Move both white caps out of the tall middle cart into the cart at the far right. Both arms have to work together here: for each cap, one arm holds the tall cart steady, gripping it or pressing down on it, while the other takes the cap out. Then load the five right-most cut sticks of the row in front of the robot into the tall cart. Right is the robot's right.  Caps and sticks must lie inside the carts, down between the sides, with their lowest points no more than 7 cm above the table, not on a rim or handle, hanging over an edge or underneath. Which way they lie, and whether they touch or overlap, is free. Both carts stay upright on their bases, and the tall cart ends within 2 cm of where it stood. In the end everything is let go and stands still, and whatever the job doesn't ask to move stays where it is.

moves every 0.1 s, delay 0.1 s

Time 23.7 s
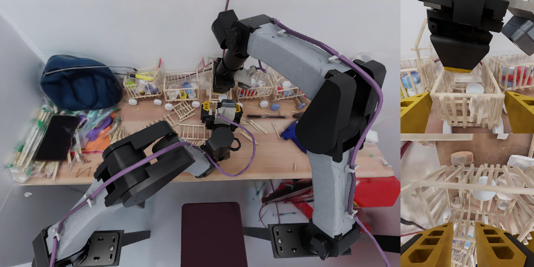C562 R520614360482595527497527404022 L523617345506494600600501495081

L493501503500497500500
L493501503499497500500
L493501503499497500500
R501501500500501498500 L496500502500498500500
R503501500500501497500 L499500500500500500500
R506502499500502492500 L497500501
R509502498500503488500 L494500502
R513502497501503483495 L493500503
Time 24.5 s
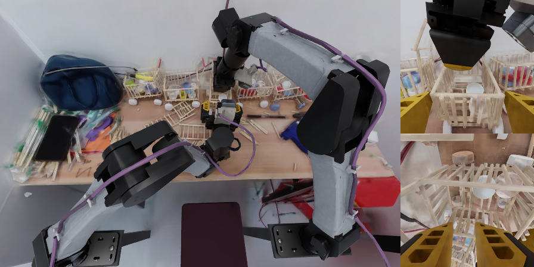C562 R520614360484595527497527404022 L523617345505494600600501495081

R514504497501504481495 L492500504
R514510494499504480492 L492500504
R515514491497503479492 L492500505
R516517490496504479494 L492500505
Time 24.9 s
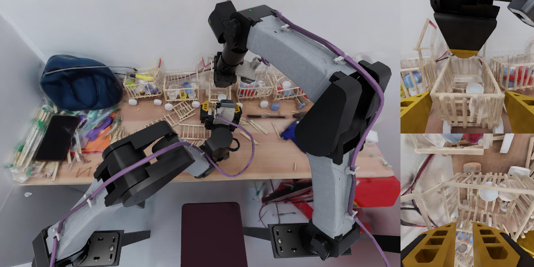C562 R522608361495594534500534406011 L522617345505493600600500495081

R515522491495504481500 L493500505
R514526491494503483500 L494500504
R512526492494503485500 L495500504
R510524493494503487500 L495500504
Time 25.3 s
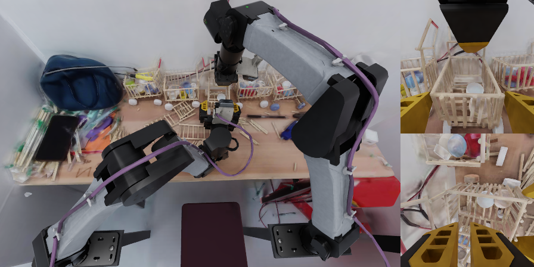C562 R525607360505594535502535406009 L522617345505493600600500495081

R507524494494502489500 L495500504
R505524494494502490500 L495500504
R504524494494502491500 L495500504
R504524494494502492500 L496500503
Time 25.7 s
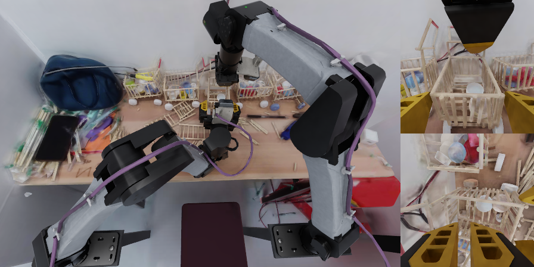C562 R525608360507593535502535406009 L521617346505493600600500495081

R504524495494502492500 L497500502
R504524495494502492500
R504524495494502492500
R504524494494502492500
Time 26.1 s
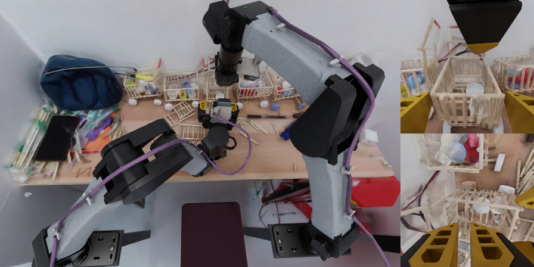C562 R525608360507593535502535406009 L521617346505493600600500495081

R504524494494502492500
R504522494494501493500
R503518495495501494500
R503516496496501494500
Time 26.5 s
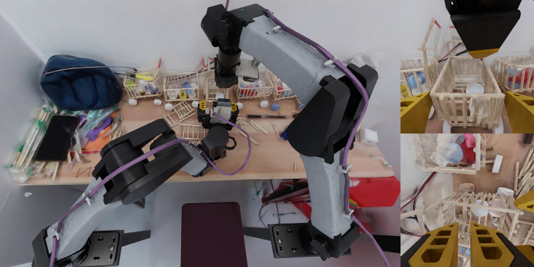C562 R526609359509594533502533406009 L520617346505493600600500495081

R503516496496501494500
R503517496496501494500
R503518496496501495500
R502518496496501495500
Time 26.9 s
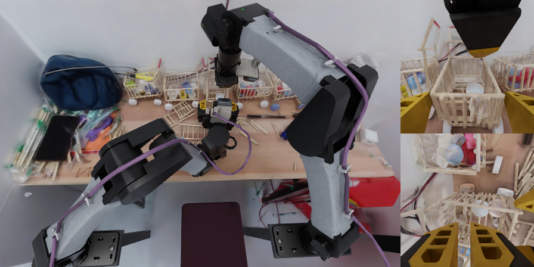C562 R526609359510594534502534406009 L520617346505493600600501495081

R502518496496501495500
R502518496496501495500
R502518496496501495500
R502518496496501495500
R502516496496501495500
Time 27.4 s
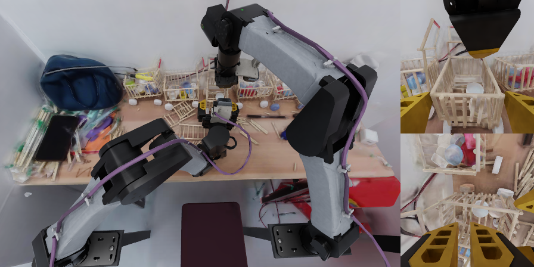C562 R526610359511594533503533406009 L520617346505494600600501495081

R503512496496501496500
R503504497
R502498499
R501496500
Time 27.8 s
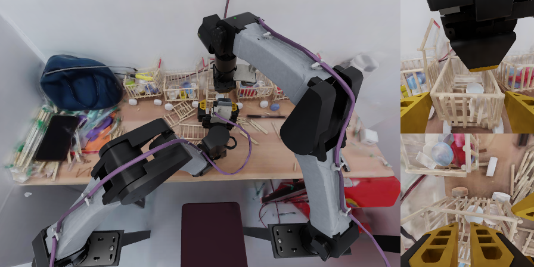C562 R526614358514594530503529404009 L520617346505494600600501495081

R501497500
R501497500
R501498500
R501498500
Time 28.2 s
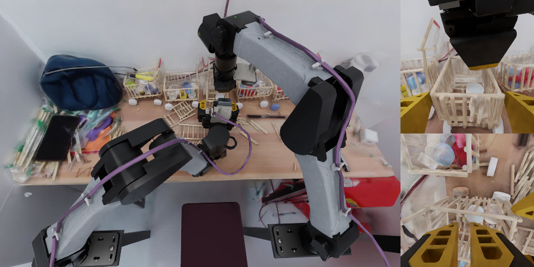C562 R526614358514594530503530405009 L520617346505494600600501495081

hold
hold
hold
hold
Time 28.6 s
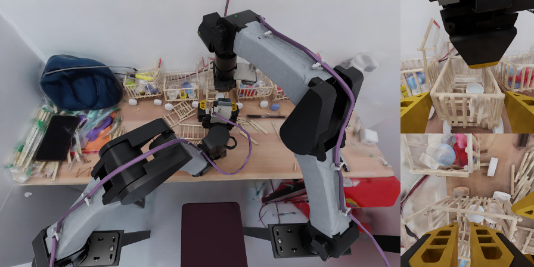C562 R526613358514594530503530405009 L520617346505494600600501495081

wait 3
R499503499 L500500499
R498506499499499499500
R496512497498499499500
R494518496497498498500
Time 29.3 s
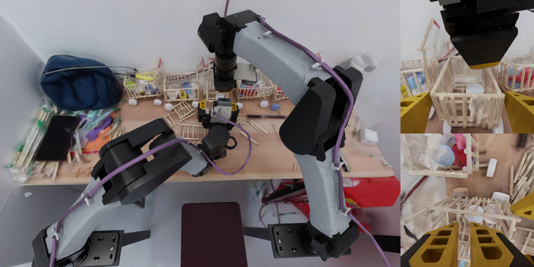C562 R526614358515594529503529404009 L520617346505494600600501495081

R495520496496498498500
R497521497496499497500
R499521498496499498500
R500518498497499498500
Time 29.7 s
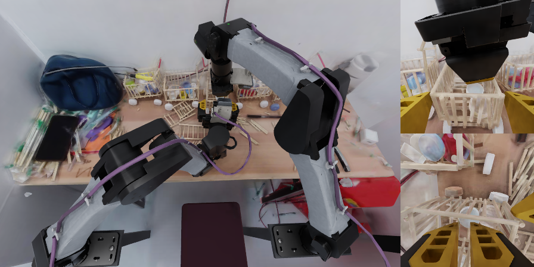C562 R525621357517595525505525403009 L520617346505494600600501495081

R500511499
R500509499498500499500
R500512498
R500514498497500498500
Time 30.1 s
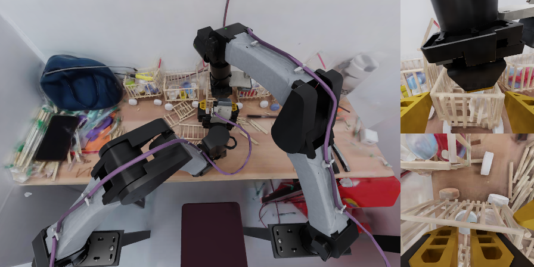C562 R525623357518595524505523403009 L520617346505494600600501495081

R500511498
R500510498
R500512498498499499500
R500512498
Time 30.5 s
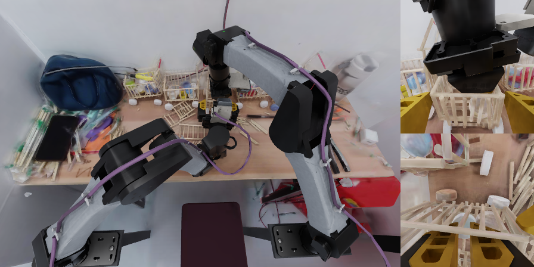C562 R525624357519595523505523403009 L520617346505494600600501495081

R500512498
R500512498
R500512498
R500512498
R500511498
R500511498
R500511498
R500511498
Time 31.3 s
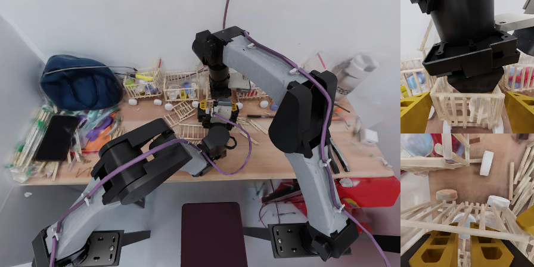C562 R525624357520595524506523403009 L520617346505494600600501495081

R500511498
R500511498
R500511498
R500511498
R501511498
R500511498
R500511498
R500511498
R498509498498500501500
R496506499499499503500 L500500499
R493506499498499504500
R490505499498499506500
R488504500498499508500
R485504500498499509500
R483503500498499511500
R481502500499498512500
R478501500498498514500
R476500499498498515500
R475499499498498516500
R473498499498497517500
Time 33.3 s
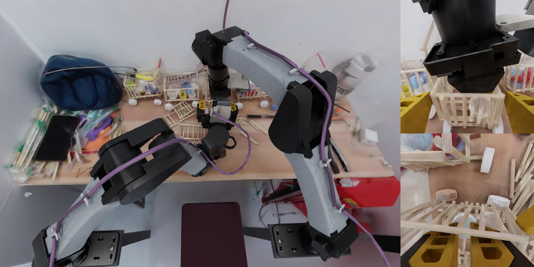C562 R524624357518595524506523403009 L520617346504494600600501496081

R472497498497497518500
R471496497497497518500 L503501500
R473495497497497517500 L504500499
R475495497498497516500 L505500499
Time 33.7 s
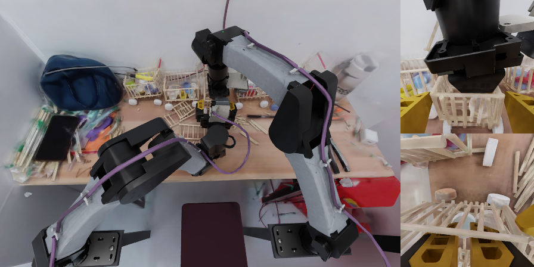C562 R523624357515596524505524403009 L518617347502494600600500498081

R475494497498497516500 L505500499
R476493497498497515500 L506500499
R478493498498497515500 L506500498500503500500
R478492498499497514500 L506500498500503500500
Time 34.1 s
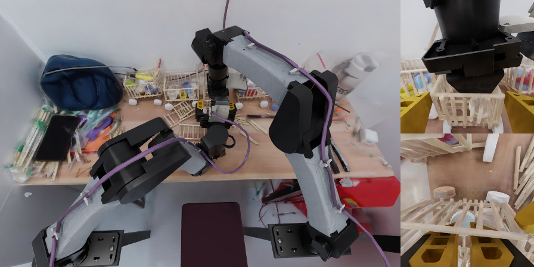C562 R522624357513596524505523403009 L518617347502494600600500498081

R478491498499497514500 L506500499500503500500
R479490498499497514500 L506500498500503500500
R479490499499497514500 L506500498500503500500
R479489499500497514500 L506500498501503500500
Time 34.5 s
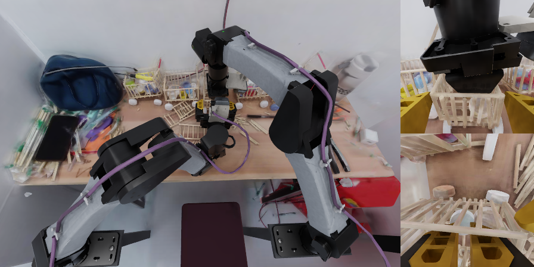C562 R521624357512597523505523403009 L518617347502494600600500498081

R480488499500498513500 L506500498501503500500
R480488499500498513500 L506500498500503500500
R480488499500498513500 L506500498500503500500
R480488499500497513500 L506500498500503500500
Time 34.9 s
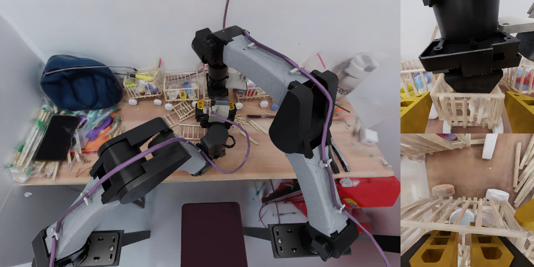C562 R521624357511597523505523403009 L518617347502494600600500498081

R481488499500497513500 L506500498500503500500
R481487499500497513500 L506500498500503500500
R481488499500498513500 L506500498500503500500
R481488500500498513500 L506500498501503500500
R481488500500498512500 L506500498501503500500
R481488500500498512500 L506500498500503500500
R481487500501498512500 L506500498500503500500
R481487500501498512500 L506500499
R481488500500498512500 L506500499500503500500
R482488500500497512500 L506500499501503500500
R482487500501498512500 L506500498501503500500
R500500500500500500500 L500500500500500500500
hold
hold
R498499501
R498499501
R498499501
R498499501
R498499501
R498499501
R498499501
R498499501
R498499501
R498499501
R498499501
R498499501
R498499501
R498499501
R498499501
hold
hold
hold
R498499501
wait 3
R498499501
hold
hold
R498492501502500502500 L500499500
R498484502503500503500 L500499499
R499479502504500503500
R499473501505500503500
R499473501505500503500
R499472502504500505500 L501499499
R500472502503500508500 L502500499
R500472503502501510500 L503500499
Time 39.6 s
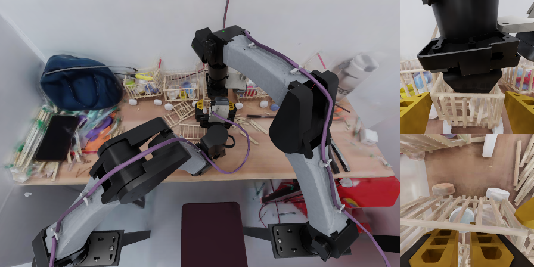C562 R520624357509597523505522403009 L518617347502494600600500498081

R502473504502501511500 L505499498
R502474503501501512511 L507499497
R503475504500502512511 L508499497
R504478503500501510517 L509499497
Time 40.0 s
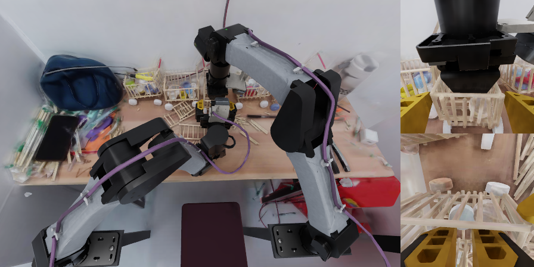C562 R519624357502598519502519402019 L519617346502494600600500498081

R505481503500501508511 L508499498
R505483503501501505512 L508499498
R504485502501501504506 L507499499
R504486502502500502500 L506499500
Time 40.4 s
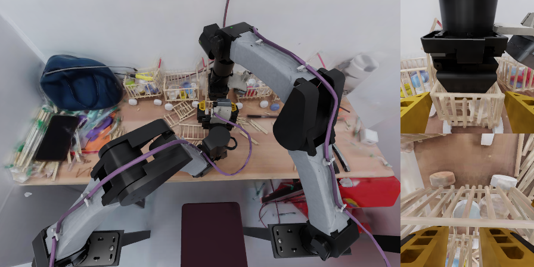C562 R519624357497599517500517401034 L520617345503494600600500497081

R505487503 L502499503
R506488503 L500499504
R506487503 L500499504
R507488502 L500499504
R507488502 L500499504
R507488503 L500499504
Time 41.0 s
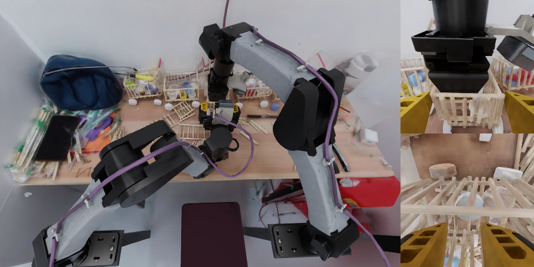C562 R519624357496599516500516401035 L521617345504494600600501496081

R507488502 L500500503
R507488501 L499500502
R507488501
R507488501
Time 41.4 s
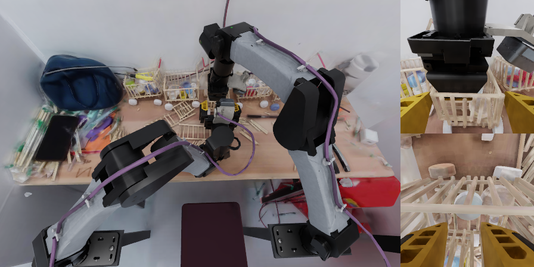C562 R518624357496598517500517401035 L522617345503495600600501498081

R507488501
R507488501
R507488501
R507488501
R507488501
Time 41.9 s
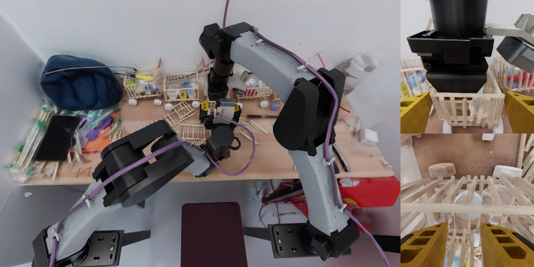C562 R518624357495598517500517401035 L522617345502495600600501498081

R507488501
R507488501
R505491501
R502494501501500501500 L499500499
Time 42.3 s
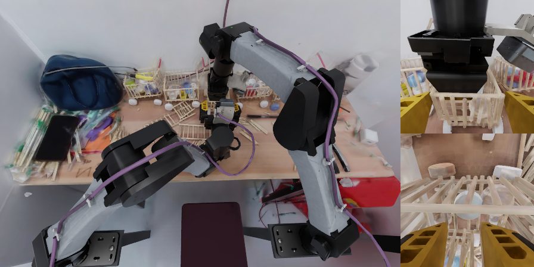C562 R518624357495598517500517401035 L522617345502494600600501498081

R501496501
R501498501
R502499501
R503499502 L498500499
R503499501 L497500499
R503499501 L496500498
R503499501 L494500498
R503499501 L493500498
R503499502 L493500498
R504498502 L495500498
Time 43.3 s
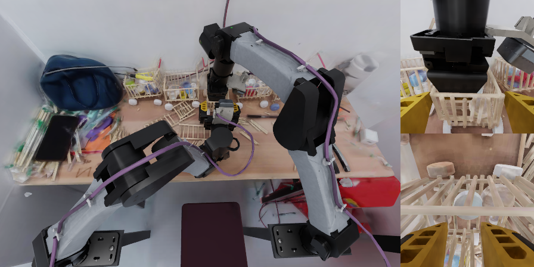C562 R518624357494598516500516401035 L521617345502494600600500498081

R504497503 L496500498
R504497503 L496500499
R504497503 L496500499
R505497503 L496500499
R504497503 L497500498
R504497503 L497500498
R504497503 L497500499
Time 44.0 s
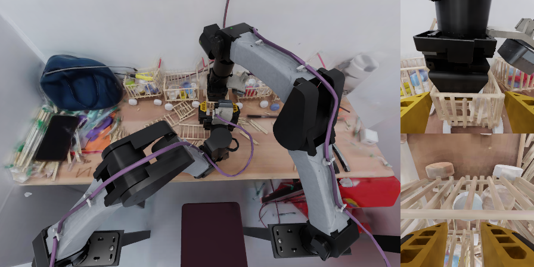C562 R517624357494599516500516401035 L521617345502493600600500498081

R504497503 L497500499
R504497503 L498500499
R505497503 L498500499
R505497503 L498500499
R504497503 L498500499
R503495502 L498500499
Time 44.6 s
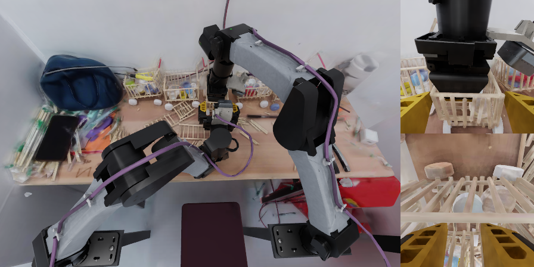C562 R517625357494599516500516401035 L521617345502493600600500498081

R503495502 L498500499
R504495502
R504495503
R504495503
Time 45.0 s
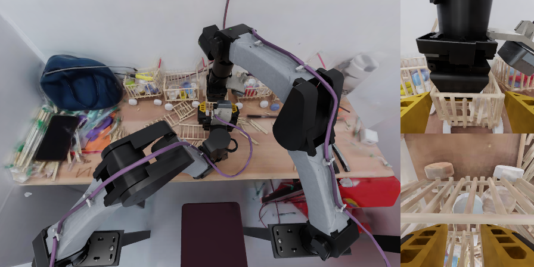C562 R517625356494599516500516401035 L520617344502493600600499498081

R504495503
R504495503
R504492503
R505490504 L501499500501500499500
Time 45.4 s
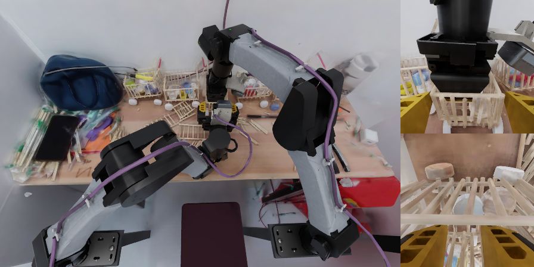C562 R517625356494599516501516401035 L520617344502493600600500498081

R506489505503501500500 L501499501
R507487505503501500500 L501499502
R508487506503502500500 L501500503
R509488506503502500500 L501500503
R510488507503502500500 L502500502
R511487507503503500500 L502500502
R512488508503503500500 L502500502
R512489508502503500500 L502500502
R512489508502503500500 L502500502
R512489508503503500500 L502500502
R512489508503503500500 L502500502
R512489507502503500500 L501500502
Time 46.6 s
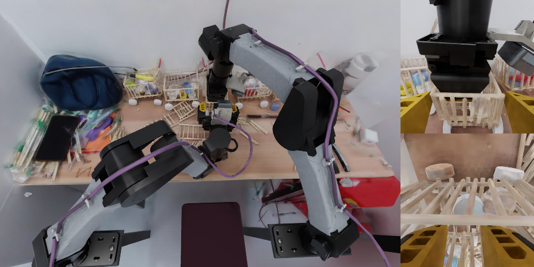C562 R517625357494599516500516401035 L520617345502494600600500498081

R511489507502502500500
R510489507502502500500
R510489507503502500500
R510489507503502500500
R510489506502502500500
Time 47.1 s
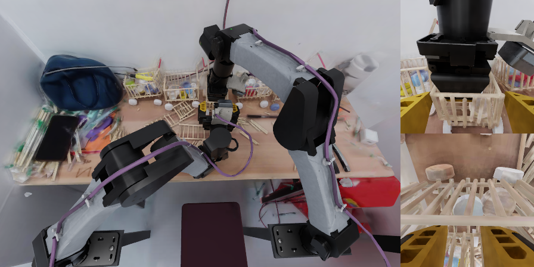C562 R518625357494599516500516401035 L520617345502494600600501498081

R509489506502502500500
R509489506502502500500
R509489506502502500500
R509489506502502500500
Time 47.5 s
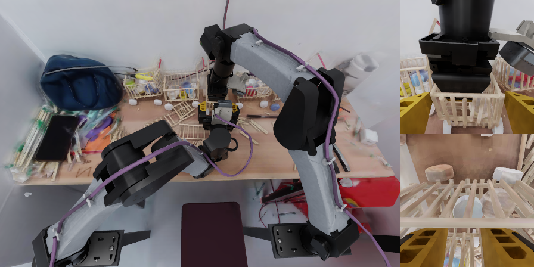C562 R518625357494599516500516401035 L520617345502493600600500497081

R508489506502502500500
R508489506502502500500
R507489506503502500500
R507489506503502500500
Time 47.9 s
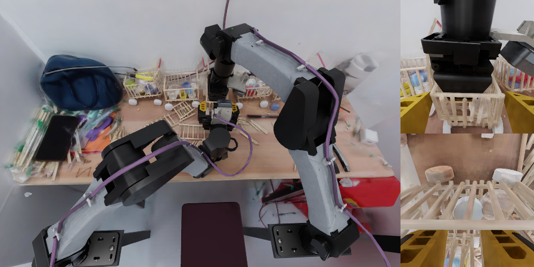C562 R519625357494599516499516401035 L520617345503493600600500497081

R507489505503502500500
R507489505
R507489505
R507489505
R507489505
R507489505
R507490505
R507490504
R506490504
R505490504
R505490504
R505490504
R505490504
R505490504
R504490504
R505490504
R504490504
R504490504
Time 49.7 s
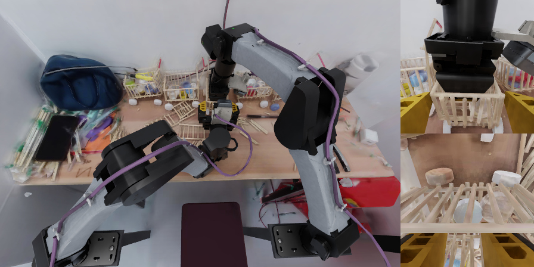C562 R519625357494599515499515401035 L520617345503493600600500497081

R503490504
R502490504
R502490504
R502490504
R502490504
R501491504
R500492503
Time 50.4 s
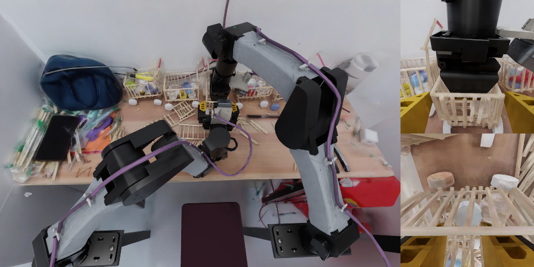C562 R520624357495599516498516401035 L520617345503493600600500497081

R498495503
R496496502
R496497502
R496497502
R496499502
R496501501501499500500
R496503501
R496504501
R496506501500499500500
R496507501
R496507501
R496507501
R496507501
R496507501
R496507501
R496507501
R496507501
R496507501
R496507501
R496507501
R496507501
R496507501
R496506501
R496506501
R496506501
R496506501
R496506501
R496508501499500499500
R496510500 L500500499
R497512500
R497514500
R497513500
R497513500
R497513500498499499495
R497513500498499499495
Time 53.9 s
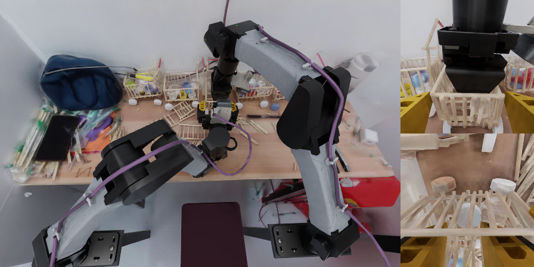C562 R521623358495599516498516401034 L520617346502493600600500498081

R497513500
R497514498
R497513498
R497513498
R497513498497500499495
R497514498497500499495
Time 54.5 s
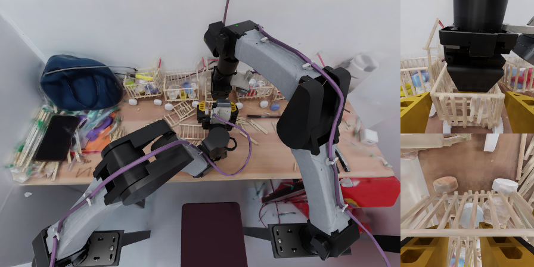C562 R521623358495598517498517402029 L520617345502493600600499498081

R497514497497499499495
R496514496497499499500
R497514496496499499500
R497514495496499499500
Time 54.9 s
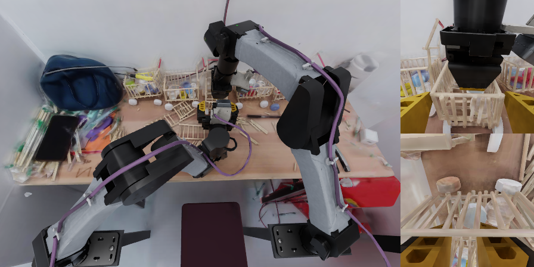C562 R521623359495598518498518402024 L520617345502493600600499498081

R497514495496499499500
R497514495496499499500
R497513495496499499500
R497512495496499499500
R497512496497499499500
R497511496497499499500
R497511496497499499500
R497511496497499499500
R497511496497499499500
R497511496497499499500
R497511496497499499500
R497511496497499499500
R497510496497499499500
R498509496497500499500
R499509497
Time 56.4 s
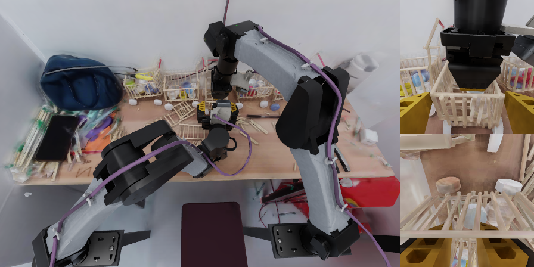C562 R521623359495598518498518402024 L520617345502493600600499498081

R499509497
R499509497
R499509497
R500509497
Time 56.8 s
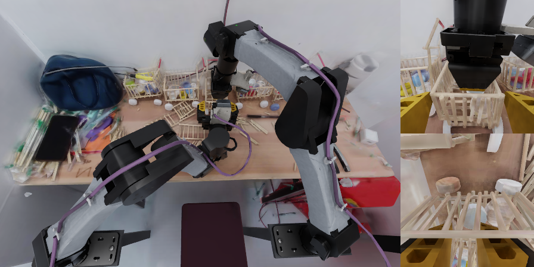C562 R521623359495598517498517402024 L520617345502493600600499498081

R500509497
R500509497
R499509497
R499509497
R500509497
R498506497498500500500
R497503497499499500500 L500499499
R495502496499499500509
R494501495499498500509
R492502495499498501509
R492502497
R491505496
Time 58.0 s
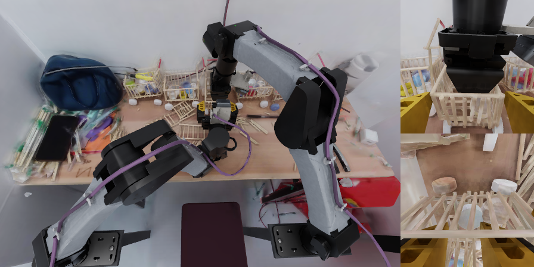C562 R521624358496599516499516401034 L519617345501493600600499498081

R491508497499498500500
R491508496
R491510496
R492513496
R492513496
R493516496498498500500 L502500499
R493518496497498499500 L502500500
R493518496497498499500 L502500500
R493518496497499499500 L502500500
